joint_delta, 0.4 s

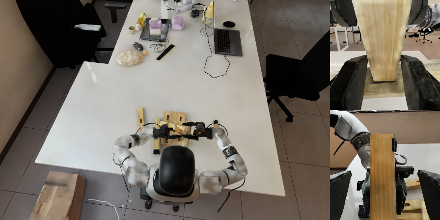R joints -29 -56 32 -1 65 0 65, 259 -40 211, 0 100 4, 100 0 -1, 56. L joints -51 46 -89 13 -82 -45 -50, 256 -27 169, 0 -98 20, -100 0 0, 25. Camera -146 40 1057, 52 3 -86, 9 -100 3

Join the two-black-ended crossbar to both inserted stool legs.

R494525519480483504460501 L500500500500500500500475
